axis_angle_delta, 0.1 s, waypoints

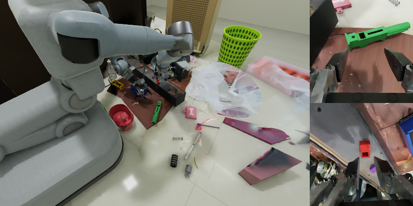R 531 61 138, 21 42 -88, -88 47 1, 25. L 369 -15 105, 24 -76 -60, -95 -31 0, 59. Camera -97 -660 893, 43 53 -74, 77 -63 0

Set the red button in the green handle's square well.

right position: 0.4 0.3 -1.3; rotation: 0.22 0.17 -0.96 0.2; gripper: 3.1
left position: 0.0 0.0 0.0; rotation: 0.46 0.55 -0.70 0.6; gripper: 6.0
